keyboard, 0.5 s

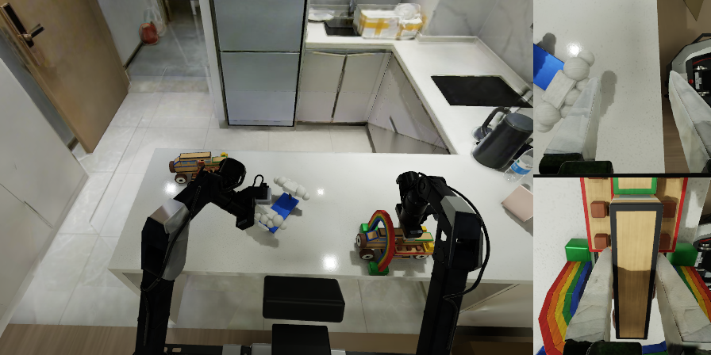R 460 827 451, 18 98 0, 1 0 -100, 31. L -7 707 430, 68 73 -1, -3 0 -100, 50. Camera 957, 0 77 64, 100 -1 0

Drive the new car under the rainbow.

R> d40 x3
